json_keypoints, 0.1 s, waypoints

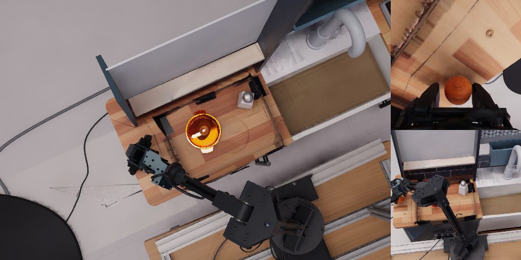R 285 276 23, 22 22 -95, -69 72 1, 41. Camera 222 154 1029, 6 -3 -100, -37 -93 0
{"arm": {"points": [259.2, 249.9, 136.9, 306.4, 254.3, 22.5, 264.2, 298.5, 23.1]}}

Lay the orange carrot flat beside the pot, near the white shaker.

{"arm": {"points": [260.0, 250.7, 145.3, 300.2, 261.1, 30.6, 270.1, 292.3, 31.1]}}
